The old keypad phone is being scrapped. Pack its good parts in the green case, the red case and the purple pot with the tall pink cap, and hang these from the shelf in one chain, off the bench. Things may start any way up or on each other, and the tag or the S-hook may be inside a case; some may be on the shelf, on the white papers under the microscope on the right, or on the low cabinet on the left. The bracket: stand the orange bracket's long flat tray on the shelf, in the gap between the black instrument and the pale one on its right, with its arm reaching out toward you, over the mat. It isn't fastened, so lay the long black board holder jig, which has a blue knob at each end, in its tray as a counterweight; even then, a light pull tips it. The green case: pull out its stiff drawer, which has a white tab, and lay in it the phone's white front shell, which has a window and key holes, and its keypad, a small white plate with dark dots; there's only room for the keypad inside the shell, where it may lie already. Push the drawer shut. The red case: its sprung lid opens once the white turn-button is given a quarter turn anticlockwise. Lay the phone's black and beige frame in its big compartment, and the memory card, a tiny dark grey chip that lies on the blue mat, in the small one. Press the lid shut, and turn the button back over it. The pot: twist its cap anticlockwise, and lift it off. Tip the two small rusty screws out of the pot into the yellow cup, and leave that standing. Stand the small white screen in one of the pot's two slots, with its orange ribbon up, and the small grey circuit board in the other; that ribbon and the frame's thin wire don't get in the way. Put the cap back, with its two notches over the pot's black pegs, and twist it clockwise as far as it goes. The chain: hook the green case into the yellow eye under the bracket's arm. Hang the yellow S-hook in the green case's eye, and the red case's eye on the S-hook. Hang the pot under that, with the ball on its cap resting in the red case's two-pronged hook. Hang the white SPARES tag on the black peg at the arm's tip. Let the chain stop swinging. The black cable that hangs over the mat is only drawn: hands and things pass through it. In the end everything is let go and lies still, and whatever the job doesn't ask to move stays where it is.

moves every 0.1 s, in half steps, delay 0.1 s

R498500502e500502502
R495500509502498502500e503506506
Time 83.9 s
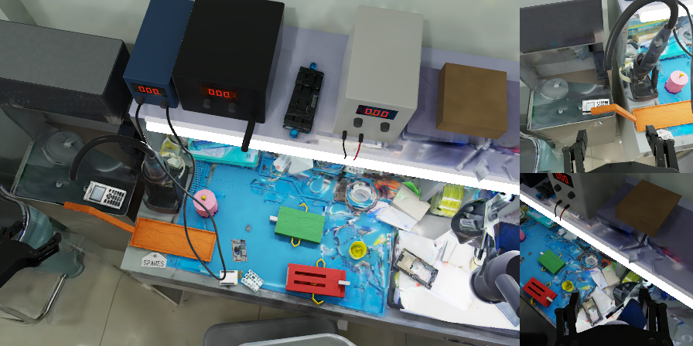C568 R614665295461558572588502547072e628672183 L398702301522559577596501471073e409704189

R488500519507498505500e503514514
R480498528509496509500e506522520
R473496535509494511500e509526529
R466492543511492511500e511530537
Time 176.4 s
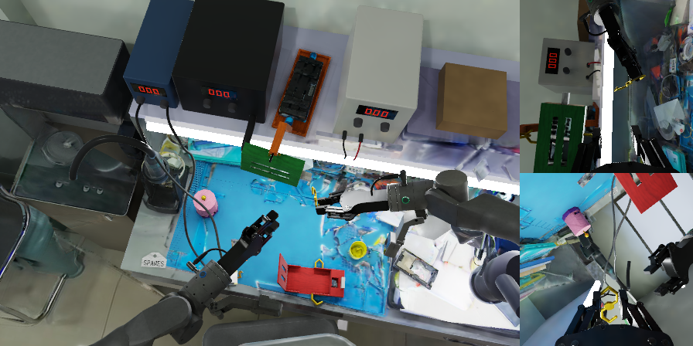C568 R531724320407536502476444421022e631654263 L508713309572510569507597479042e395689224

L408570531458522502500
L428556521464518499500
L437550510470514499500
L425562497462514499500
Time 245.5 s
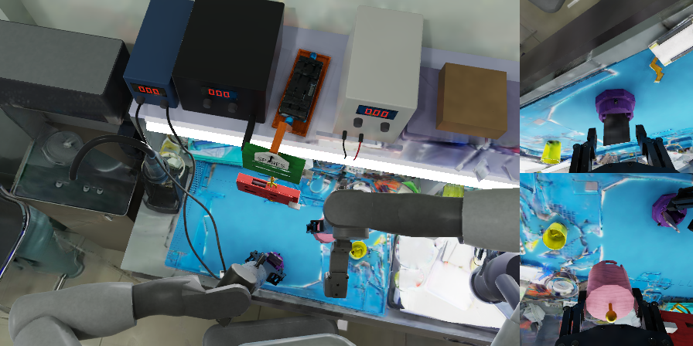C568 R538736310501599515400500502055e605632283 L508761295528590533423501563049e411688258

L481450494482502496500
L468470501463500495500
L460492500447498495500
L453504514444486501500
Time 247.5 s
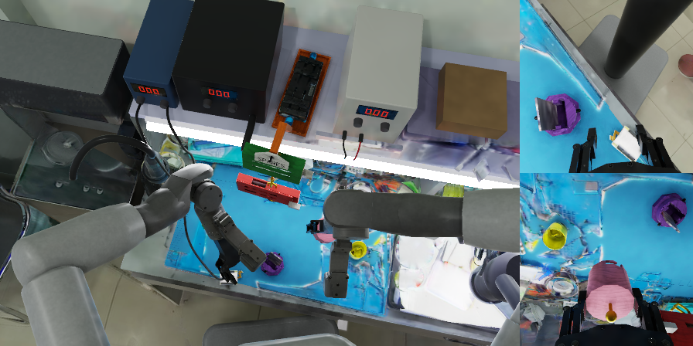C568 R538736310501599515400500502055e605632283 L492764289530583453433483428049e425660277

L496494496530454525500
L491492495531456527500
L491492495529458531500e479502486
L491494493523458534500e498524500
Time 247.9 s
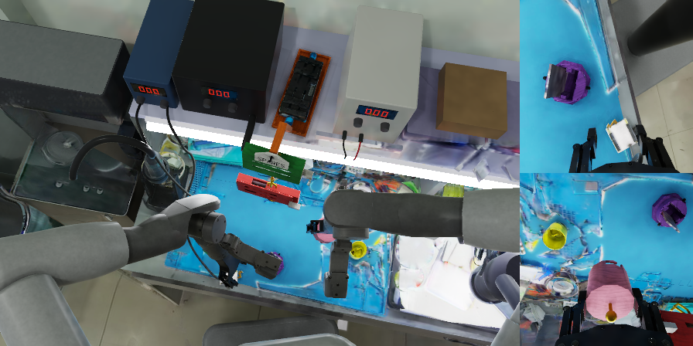C568 R538736310501599515400500502055e605632283 L489765290521596483467490406049e418654273

L497500488519458534500
L495504490513466533500
L499504492508472525500
L504502498505484512500
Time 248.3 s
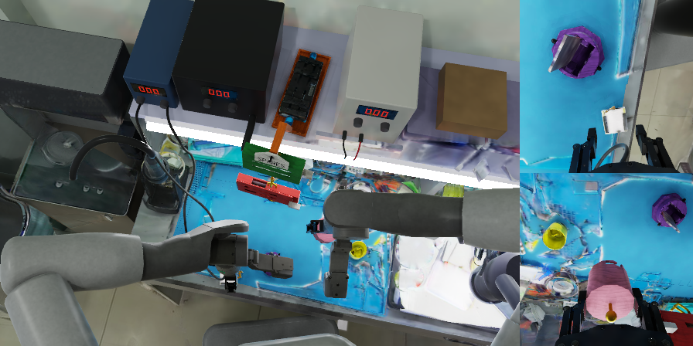C568 R538736310501599515400500502055e605632283 L486765289497600498498498400049e421660275

L506500501
hold
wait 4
L502512502
L504526502
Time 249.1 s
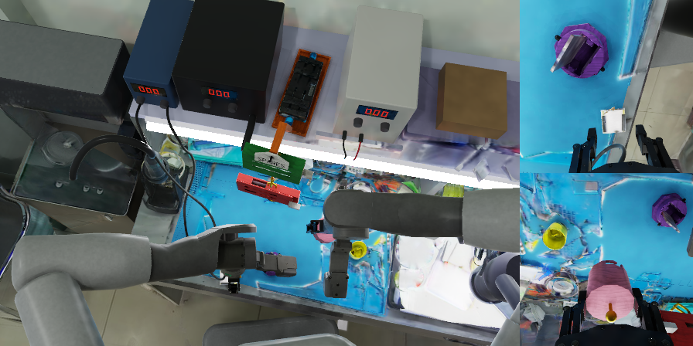C568 R538736310501599515400500502055e605632283 L486766289495600500502500400049e423663276

L500538496
L498542496e521500510
L496534496e523488514
L492520503
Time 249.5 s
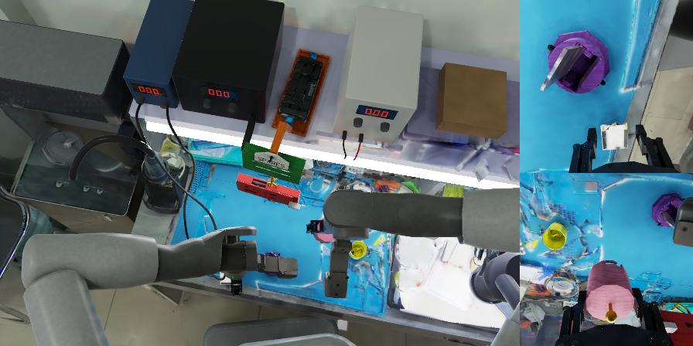C568 R538736310501599515400500502055e605632283 L487772289496600499502499400049e425665277

L494510501500500502475
L496504498500500502475
L498502496500500502485
L498502496498500500492
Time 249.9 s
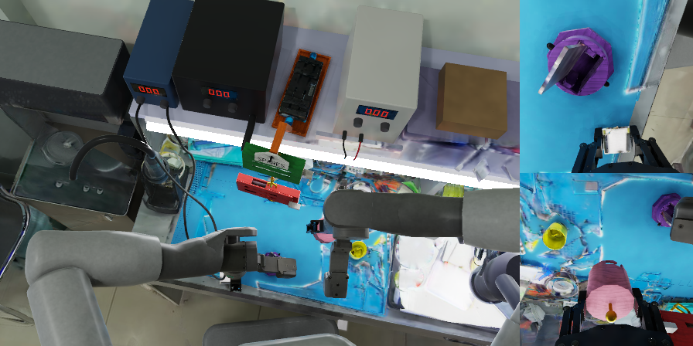C568 R538736310501599515400500502055e605632283 L487774289494600500502500400034e427664278

L500502496498500500492
L498502498500500500492
L498502498
L498502496
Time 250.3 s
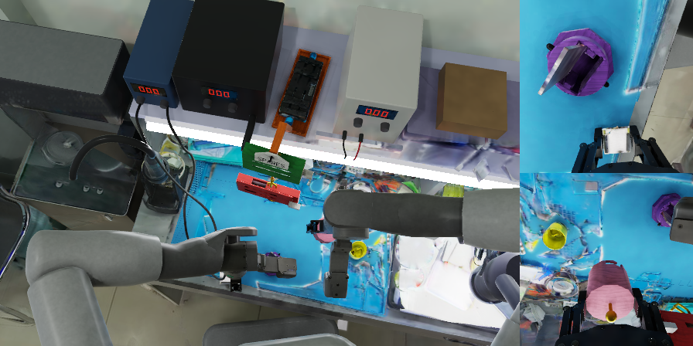C568 R538736310501599515400500502055e605632283 L487774289495600500502500400034e427664278

L498502496
L498502496
L498502496
L498502496
L498502496
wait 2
L500482498
L500460498
L519448512514494481490
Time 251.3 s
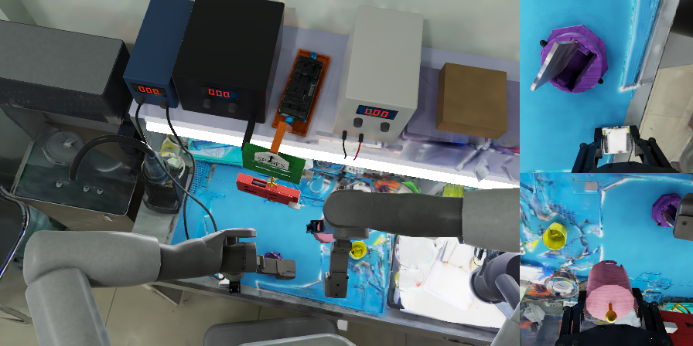C568 R538736310501599515400500502055e605632283 L486772288494600499502499400034e424664276

L536450519527488463490e428486458
L539460506530486451490e414500440
L539462510535486449490
L532470501533482447490
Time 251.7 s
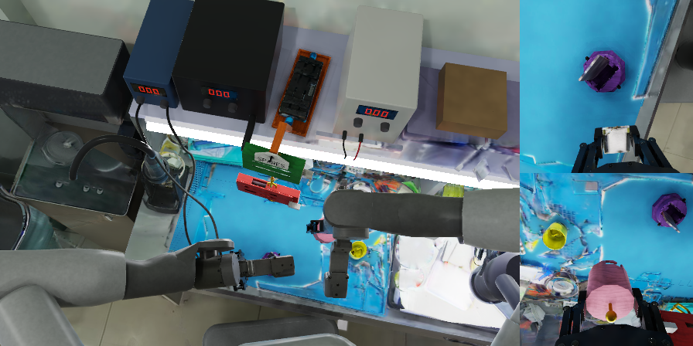C568 R538736310501599515400500502055e605632283 L493763292521596520512517402033e412663267

L532470497533482447490
L526476494533482449490
L523478492533484449490
L522484494531482449490e476556434
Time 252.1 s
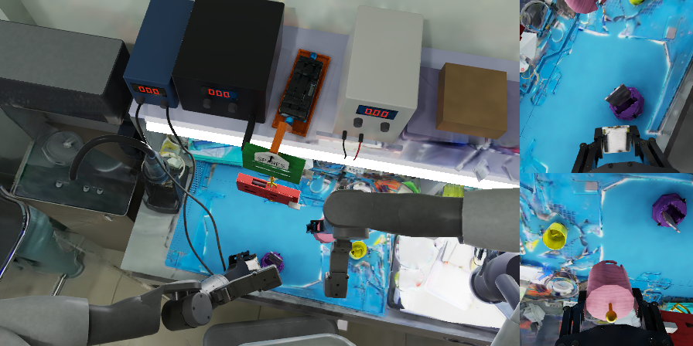C568 R538736310501599515400500502055e605632283 L501755294551571549534535413033e399670251

L522490496529482449490e493566450
L522496500527480447490
L522498502527482447490
L524502502528484451490
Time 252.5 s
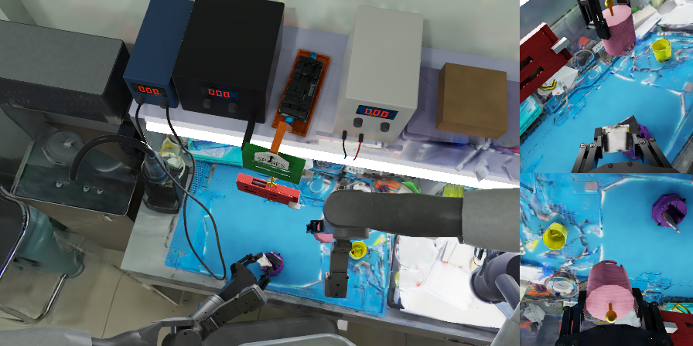C568 R538736310501599515400500502055e605632283 L506750295564532569560536428033e398683243

L523508506526484453490
L514528503514490473490e541572486
L504550502501496494490e524544482
L498530504
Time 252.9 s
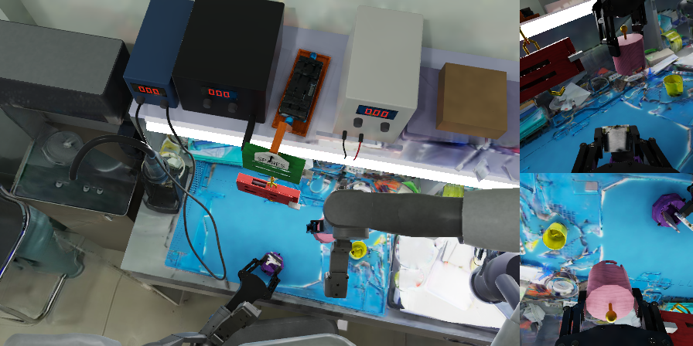C568 R538736310501599515400500502055e605632283 L510753295563505577574527438033e406697242

L500508504
L501498506
L501498506
L501498506
L501496506
L501496506
L501496506
L501496506
L501496506
L500498504
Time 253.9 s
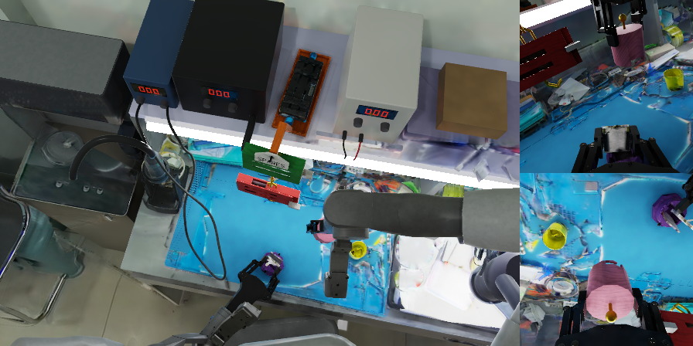C568 R538736310501599515400500502055e605632283 L510756295563505578574527439033e407700241

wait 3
L498506502500500502490
L496514502498500502490
L496516500496500502490
L496514496
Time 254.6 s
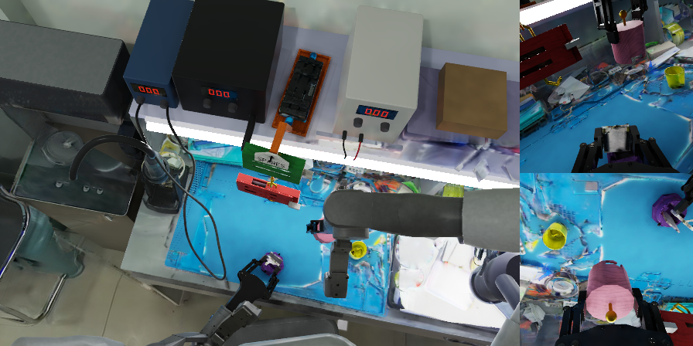C568 R538736310501599515400500502055e605632283 L509757296562506578574528439033e408700241

L499510492
L503508486
L505506486494500497490
L505508489489500491490
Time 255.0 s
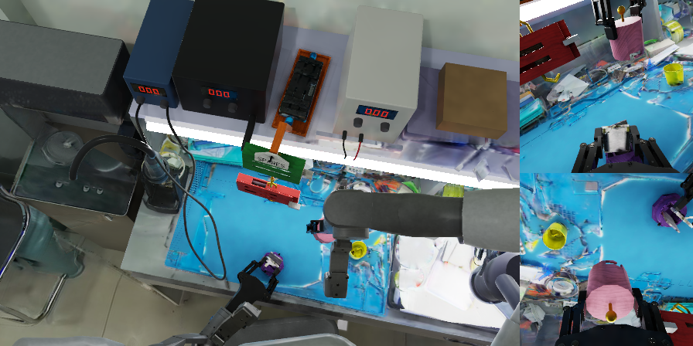C568 R538736310501599515400500502055e605632283 L509758295562507578574527438033e408700241

L502508496484500483490
L496510502482500478490
L490512505482500480490
L491518507484500483490
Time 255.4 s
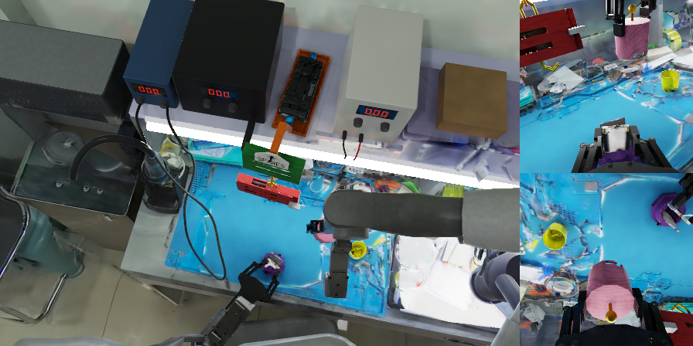C568 R538736310501599515400500502055e605632283 L510760295563508577576510436033e408701241

L492522505493500491490e503510490
L498524502e507516487
L498518498
L500506498
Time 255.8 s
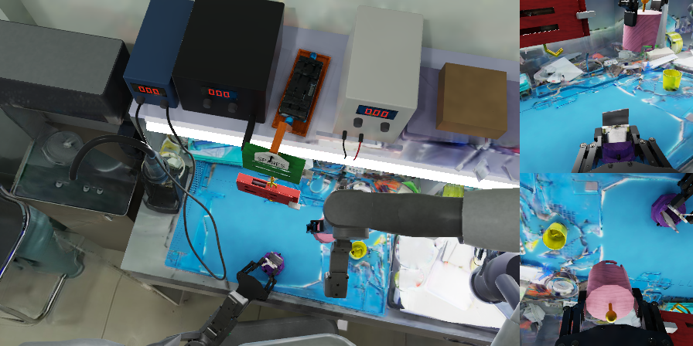C568 R538736310501599515400500502055e605632283 L508764296564508577577502436033e409702239

hold
hold
L500502498500500500517
L500502498500500500517
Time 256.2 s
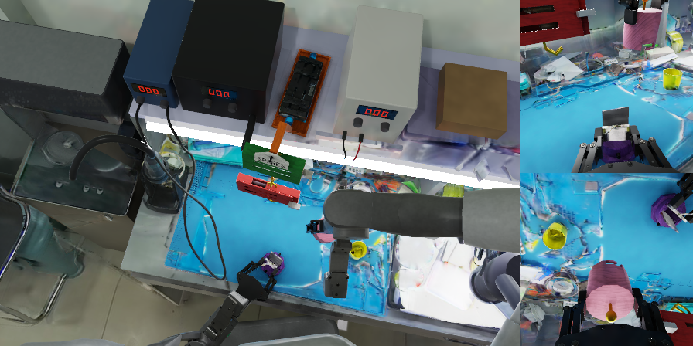C568 R538736310501599515400500502055e605632283 L508764295564508577577502436035e409702239

L500502500500500500512
hold
hold
hold
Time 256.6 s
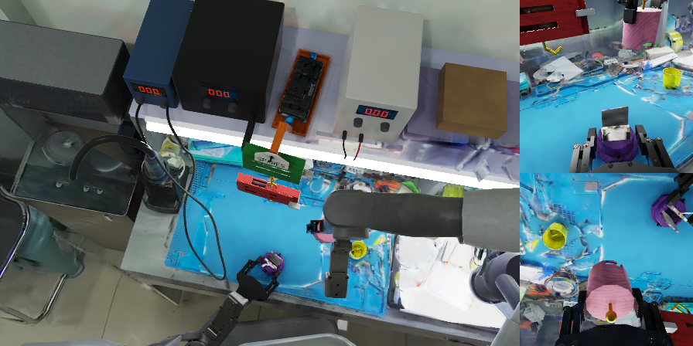C568 R538736310501599515400500502055e605632283 L508764295564508577577502436049e409702239

hold
L491484487
L480468476
R479506492498502500490 L474478480497520506500
R460512484494504501490 L475496490495540514500
R425526467488504501490 L469508513494552521521
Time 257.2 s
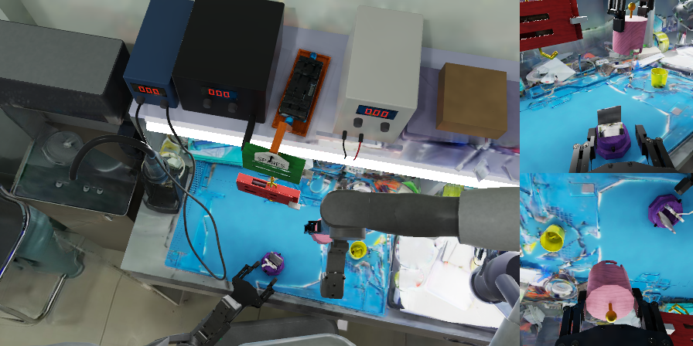C568 R536737309500599514400500504055e602632285 L506761291572511569569503428049e403696238

R398534457484506501490 L472516521488560521521e472432523
R391538454484504501490e397526542 L471510535490558525513e484442526
R398536457486506503490e402526531 L474504541490554527500
R433532474492504501490 L485506537494548521500
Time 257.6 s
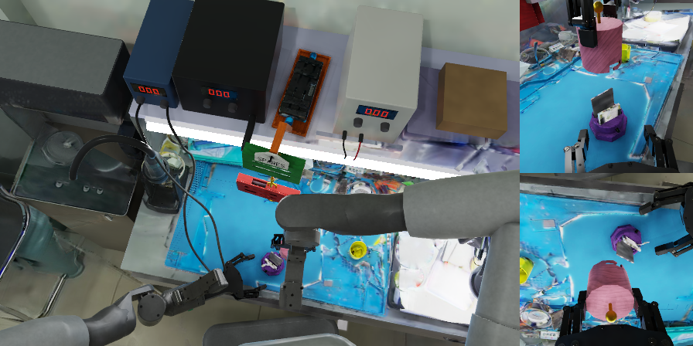C568 R516744300499600503400499509055e587637292 L501765292591529531532502405069e399684244

R466532485496500500490 L498520526493544515500
R487520493 L501518514497524508500
R498508496 L497506510
hold
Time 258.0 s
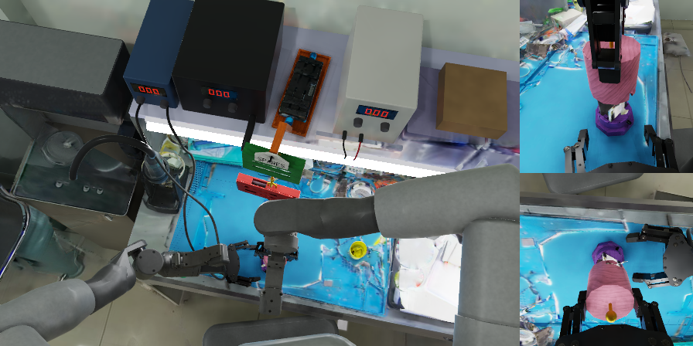C568 R510748297499600500401499510055e579641294 L501767296592538507508500400069e403681253

hold
R500510498498498498490
R498520498
R496522498
R494520499
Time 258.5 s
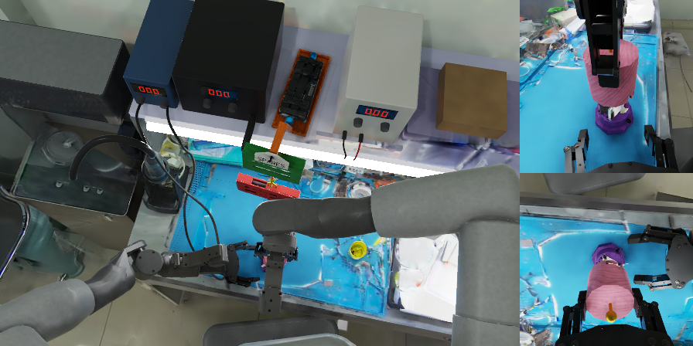C568 R510750298500600499400500510055e578642294 L501767296592538507508500400069e403681252

R494518499
R496520498
R498522498
R500522498
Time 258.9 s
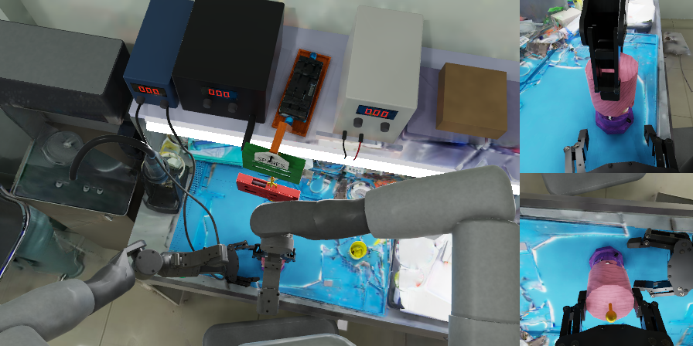C568 R509754298500600499400500509055e576644295 L500767296592538508508500400069e403681252

R500512498
R500504500
hold
hold
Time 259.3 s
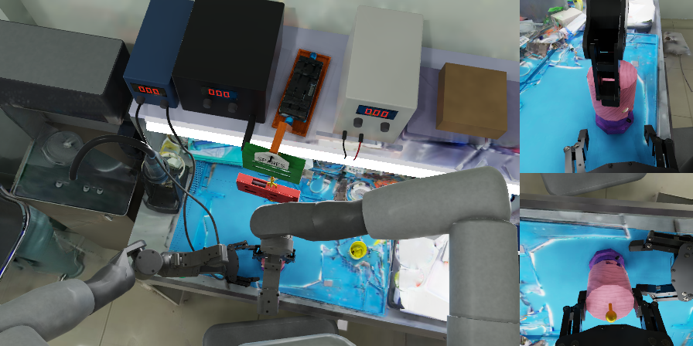C568 R509756298500600499400500510055e575645295 L500767296592538508508500400069e403681252

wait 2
R500504498
R500506498
R500506498
R500506500
